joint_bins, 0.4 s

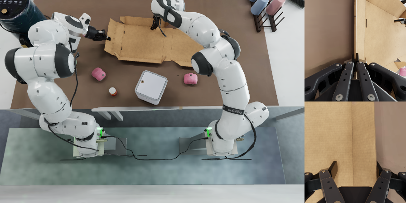R joints 28 53 -5 -61 27 121 -69, 701 5 18, -1 36 -93, 99 -13 -6, 70. L joints -11 14 10 -125 -63 127 48, 573 290 47, 14 -67 -73, -7 -74 67, 4. Camera -156 16 1131, 27 0 -96, -1 -100 0

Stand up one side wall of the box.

129 119 128 118 128 129 128 135 126 128 130 128 128 128 128 0
